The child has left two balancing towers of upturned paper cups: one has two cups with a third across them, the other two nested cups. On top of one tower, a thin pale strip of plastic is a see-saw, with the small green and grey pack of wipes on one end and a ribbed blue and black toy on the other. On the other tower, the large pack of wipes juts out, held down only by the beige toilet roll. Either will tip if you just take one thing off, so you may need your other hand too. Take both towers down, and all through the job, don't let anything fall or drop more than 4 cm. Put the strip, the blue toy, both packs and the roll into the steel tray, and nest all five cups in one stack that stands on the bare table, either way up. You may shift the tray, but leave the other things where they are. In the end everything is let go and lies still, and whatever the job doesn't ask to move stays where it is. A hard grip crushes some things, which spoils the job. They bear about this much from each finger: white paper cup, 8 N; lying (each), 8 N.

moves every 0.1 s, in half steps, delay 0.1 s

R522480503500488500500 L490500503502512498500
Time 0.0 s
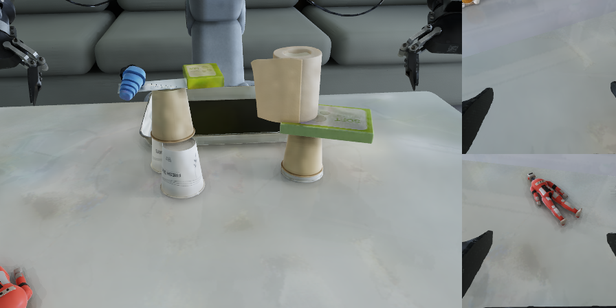C531 R418557373522562425404498471101e423514520 L582559383481560422403498523100e569512525

R546460508500478500500 L480500507502522498500
R536464504500482502500 L488500505502516498500
R542466504498478502500e456488496 L486502505502520496500
R555464509500472502500e443484491 L478500505502528496500
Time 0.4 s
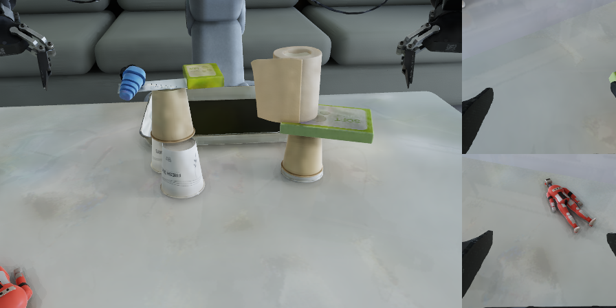C531 R425552375531563428408498460101e418513520 L580558384473561426406499534100e574511524

R546468508500476502500 L488500505502524496500
R552470507500474502500 L486502505504524496500
R563470509500468502500 L478502507504530496500
R550472505498476500500 L486500503502524496500
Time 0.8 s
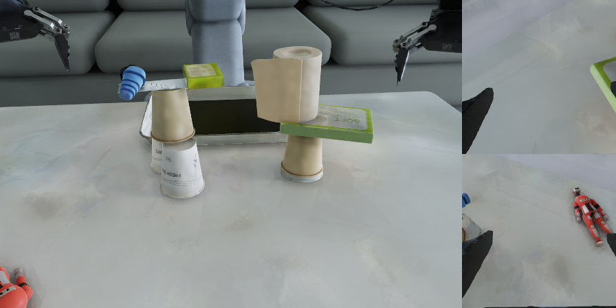C531 R435546377543563436418498443101e409510517 L577558385461563433414501551100e583507521

R552476505498476500500 L486502503502522496500
R565478511500470502500 L478502507504528496500
R552478505500474502500 L486500505502524496500
R554484507500474502500 L488500503502524496500
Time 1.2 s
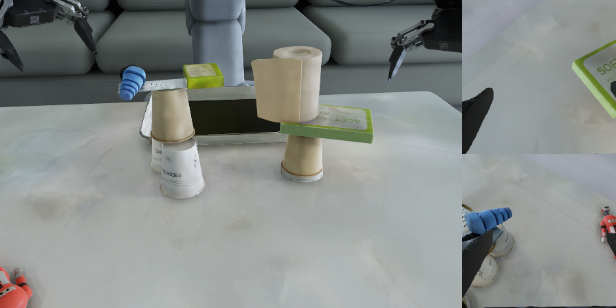C531 R447541379554563444430497429101e404508512 L574558386451565442425503566100e590504516

R565486511500470502500 L480504507504530496500
R554488507500476500500 L488502503504524496500
R552490505500476500500 L488502503504522496500
R565492511500470502500 L482504507504528496500
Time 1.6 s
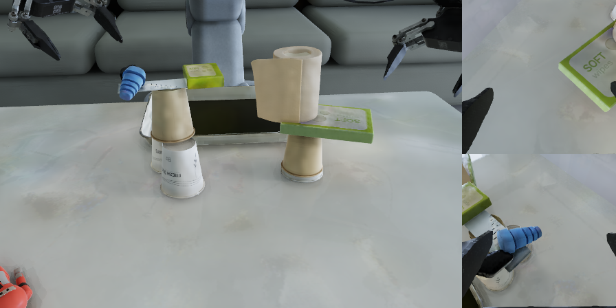C531 R458538381563563455444497417101e401506505 L571558386443567452438503578100e595501509

R554492507500474502500 L486502503502524496500
R554496507500474502500 L490502503502524496500
R563498509500470502500 L484504509504528496500e528470455
R554496507500476502500 L488502503502522496500e530468462
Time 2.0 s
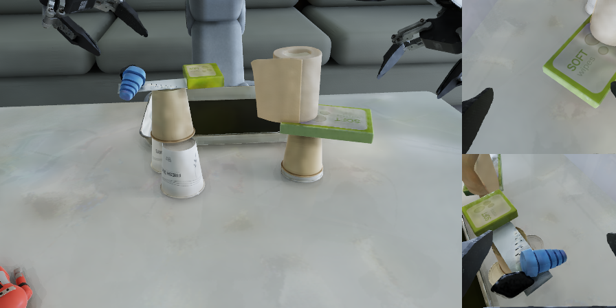C531 R470537384570564468461496408101e400504496 L568558387437569465453503588100e598498502

R556498507500476502500e491480448 L488504505502524496500
R567500511500470502500e491474436 L480506509504530496500
R553502509500474502500 L486504503504524496500
R553502509502474502500 L486502501502524496500e516468453
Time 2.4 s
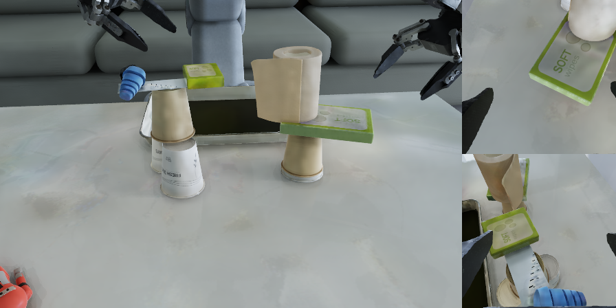C531 R482536386574565481479496402101e399501485 L565559388434571478470502595100e601492493

R565502511502470502500 L484506507504528496500e517462447
R558498507500476500500e503474442 L490506506504524494500
R554502507500476500500e499468440 L488504505504524496500
R557510511500470504500 L482506507504530496500
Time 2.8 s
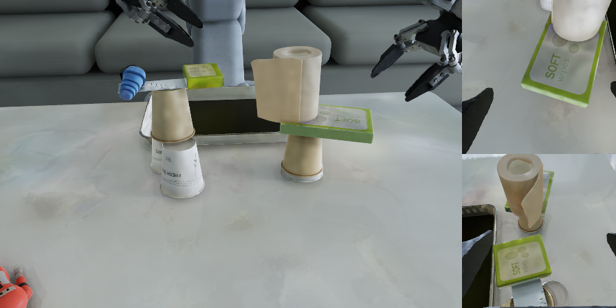C531 R493535389576565495497496400101e403497474 L563559388433573491488501599100e603487483

R555504509500474502500 L484504501502522496500e502468452
R552504507500476502500 L486504501502522496500e506462454
R548508508500476502500e521464439 L497510510504526494500
R555504509500476502500e519458437 L490508505504524496500
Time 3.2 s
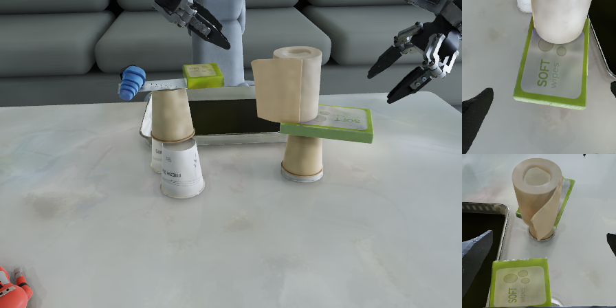C531 R504536391575565510516496401101e407493463 L559560388434575504506499600100e601482474

R524508503500486504500 L492504498502512498500
R520508503502490502500 L498506502502508496500
R522510507502490502500 L496504504500508498500e503478482
R526510507500490502500e505474472 L494504502500510498500e503476478
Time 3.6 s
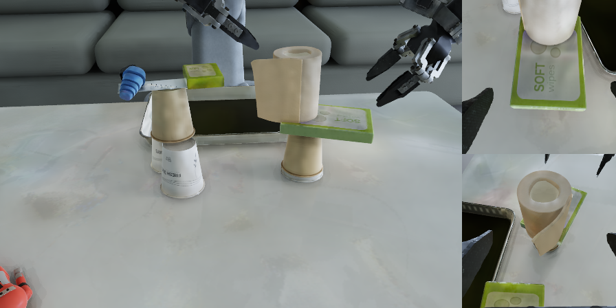C531 R511537393573566518526497404101e410488455 L557561388436576511515498599100e599479468

R520506505500494500500e495470472 L500506502502508496500
R508512502500494504500 L500504502502506498500
R508510502500494502500 L496502502500506500500
R514506503 L498504500500506500500e505476482
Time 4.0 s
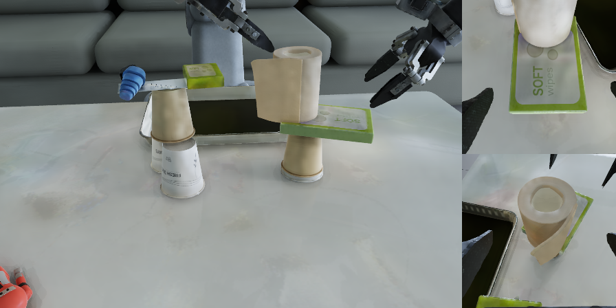C531 R515538394572566521531497405101e412484451 L556561389437577515520498598100e599476465

R514506503500494500500e501480482 L498504500e507470480
R512506503e499474478 L506506504502506496500
R502506500 L506504504
R498504500
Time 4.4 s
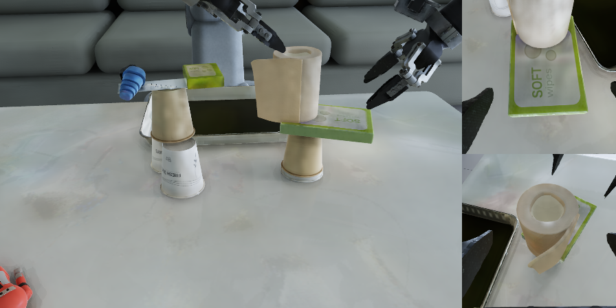C531 R518539394571566524534497406101e413482448 L556562389438576517524497597100e600473462

hold
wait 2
R510514501 L490512501
R522528505 L482526501
R529536511 L476536503
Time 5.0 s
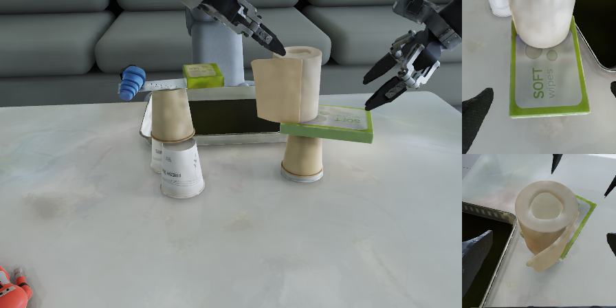C531 R519540394571566523534497406101e414482448 L555563388438576517524498597100e599473461

R529538515e514500495 L476540509e492500492
R529536513e512498493 L476538509e496496492
R527536513 L483536511
R518520507 L488520505
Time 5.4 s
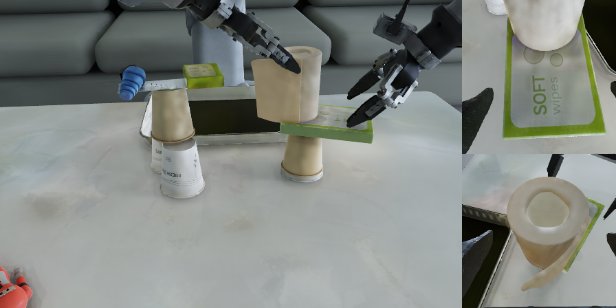C531 R524547396571566523534497406101e417482447 L550570389438576517524497597100e596474460

R516518507 L486520505
R516520505 L486524505
R516518509500502502500e504496496 L486522509
R512514507e498494494 L490516506e502492496
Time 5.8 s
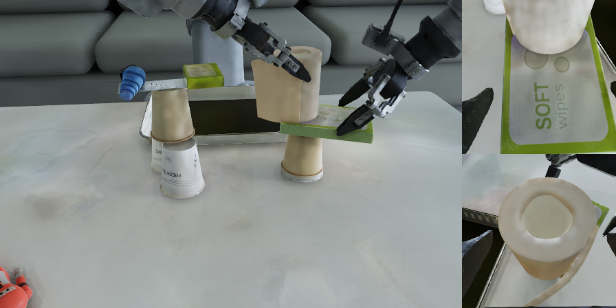C531 R528550397571566523534497406101e420483447 L547573389438576517524498597100e594475459

R506510506 L494514504e504490496
R506504504500498500460 L502510504500500496479
R504500502500500500460 L502502500500498498479
R500500500500500500463 L500500502500500500484
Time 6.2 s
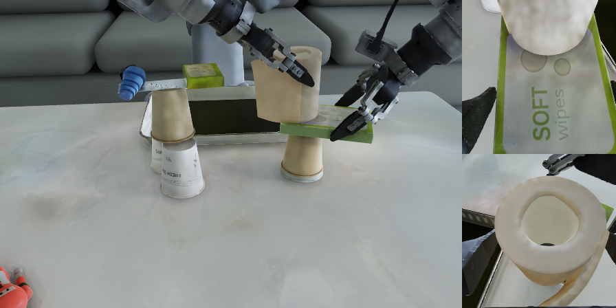C531 R530552398571567523533497406084e420483446 L545576390438577517524497597094e594474458

R500500502500500500482 L500502502500500500489
R500500502500500500490 L500500502500500500489
R500500502500500500491 L500500500500500500489
R500500500500500500491
R500500500500500500491
R500496500 L500498500
R500490500 L500496500
R500480500 L500490500
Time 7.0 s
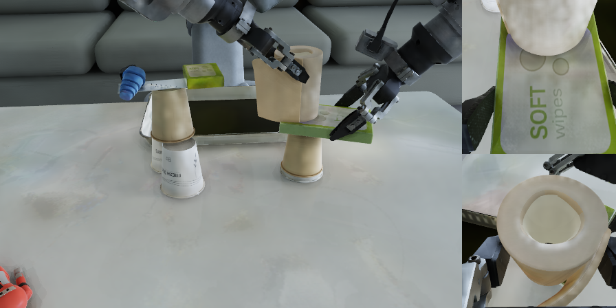C531 R530552398571567523533497406065e420483446 L545576390438577517524497597091e594474458

R502474500 L500486500
R502480498 L500490500
R502490498 L498494498e504490496
R500496500 L500496498e502490494
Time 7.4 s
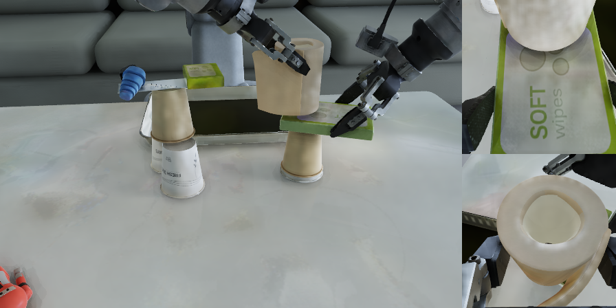C531 R530549398571567523533497406065e419482446 L546574391438577517524497597091e596474459

hold
hold
L498498496
L500498498
